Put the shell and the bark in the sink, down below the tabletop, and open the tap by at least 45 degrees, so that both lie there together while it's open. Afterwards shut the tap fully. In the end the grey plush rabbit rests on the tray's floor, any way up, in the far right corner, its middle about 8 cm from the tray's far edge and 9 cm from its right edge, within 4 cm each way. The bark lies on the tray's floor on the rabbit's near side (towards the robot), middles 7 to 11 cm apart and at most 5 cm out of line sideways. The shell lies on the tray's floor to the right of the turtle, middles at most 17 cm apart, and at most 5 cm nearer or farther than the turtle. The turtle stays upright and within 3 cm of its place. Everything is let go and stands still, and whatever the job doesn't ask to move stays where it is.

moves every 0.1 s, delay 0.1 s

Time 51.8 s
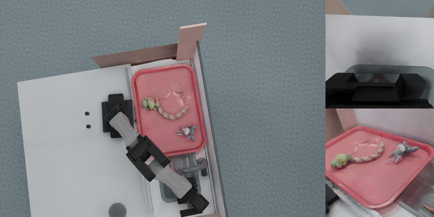C584 R519810194502598479402498480040

R499501502
hold
hold
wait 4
R499500501500500500460
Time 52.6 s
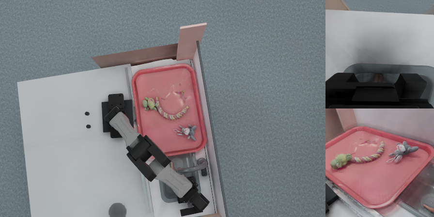C584 R518811195501598480402497479040

R499500501500500500460
R499500500500500500473
R499500500500500500479
R499500500500500500479
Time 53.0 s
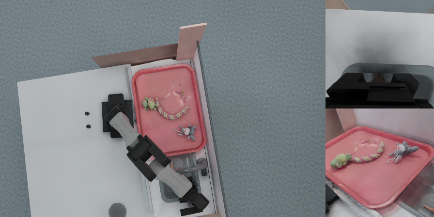C584 R518811195501598480402497479021

R499500500500500500479
R499488500
R499476500
R495450500
R492424499
R473414492497501497490
R454414488495502495490
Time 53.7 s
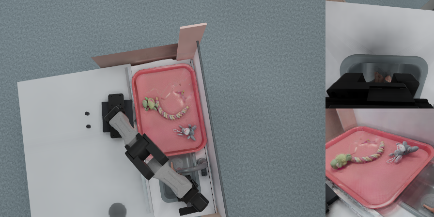C584 R515800198498599483403494478021

R431433501496504496490
R420455519500505498490
R440478551501504499490
R466488570500503498490
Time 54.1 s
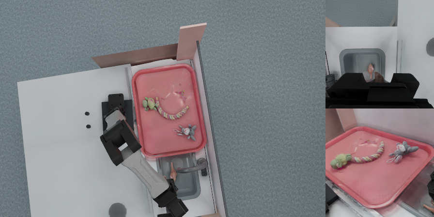C584 R490784202497598481401494487021

R494490581498502496490
R511489580496504494490
R527487574495507494490
R534487573495509495490
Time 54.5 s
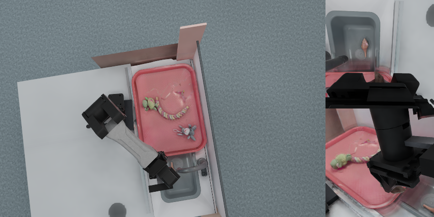C584 R487784229496598483402493482021

R534499559496511495490
R529511548497512495490
R517520524498513496490
R514523506498511495490
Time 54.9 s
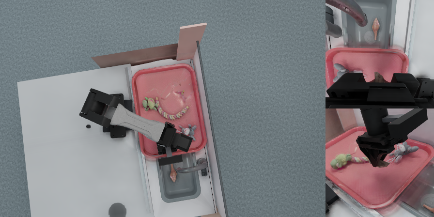C584 R495786250496598481402492482021

R513521496497509494490
R514517494497506493490
R516508494497504493490
R517501493498503493490
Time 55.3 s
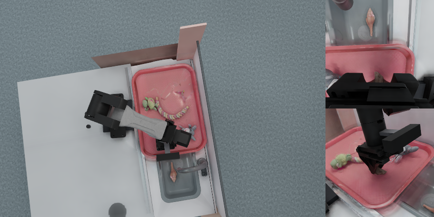C584 R494793252493598481401491489021

R515497494498502494490
R513496495498502495490
R512496496498502495490
R511496495498502495490
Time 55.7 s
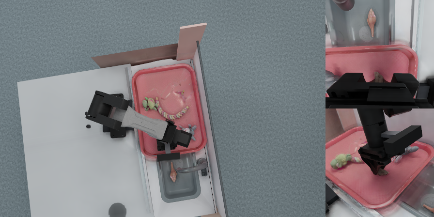C584 R495794251495598480401492489021

R510496496499502496490
R508496497499501497490
R506496498
R505497498
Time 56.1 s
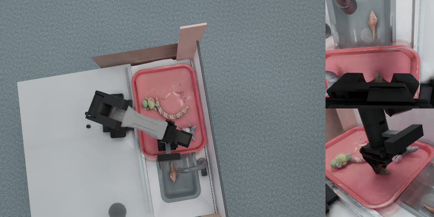C584 R497794251497598479401495491021

R503498499
R501498500
hold
hold
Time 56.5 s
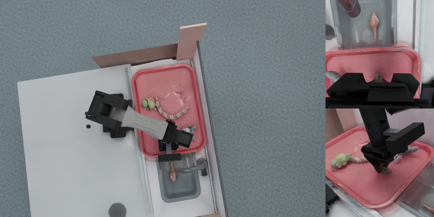C584 R498794250498598479401496491021

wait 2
R499499500500500500519
R499499500500500500519
R499499500500500500519
hold
R499489500
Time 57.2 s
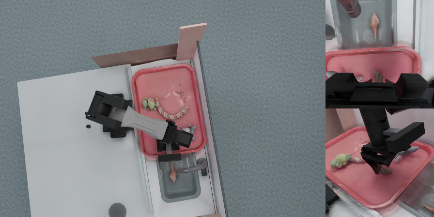C584 R498794250498598479401496491041

R499479500
R495467485
R489461471501500500500
R477476447503500502500
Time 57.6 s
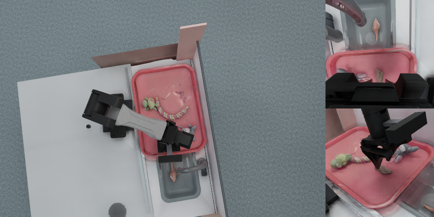C584 R499785246500597477400499493040

R470495434505498504500
R473508427508494504500
R482513425510491504500
R499511421511490501500
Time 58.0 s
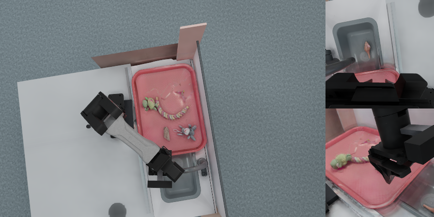C584 R490782224496598480400496501040

R509507419511490499500
R532515449512491499505
R550526481515492500505
R545544513515493501500
